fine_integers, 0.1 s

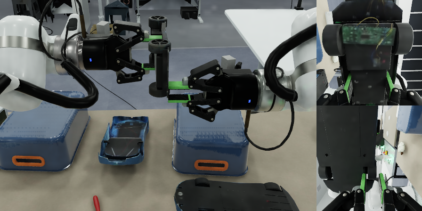R 478 -22 262, 3 100 0, 1 0 -100, 27. L 573 6 309, -2 -100 0, 0 0 100, 62. Camera -85 34 571, 86 -3 -52, -4 -100 0
47816,-2189,26157,-15710,228,-308,2703,57316,628,30949,15746,-94,-151,6214

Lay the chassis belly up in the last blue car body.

47926,-1886,26163,-15698,250,-330,37,57342,655,30940,15732,-89,-143,2139
